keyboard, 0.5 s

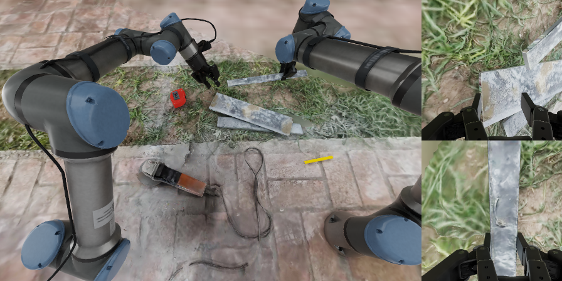R 333 656 629, 0 100 -1, 12 -1 -99, 34. L -3 656 575, 52 82 -24, 76 -57 -31, 52. Camera 743, -2 92 40, 100 2 0

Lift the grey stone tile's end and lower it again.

R> d1 x34 L> r1 s1 x1
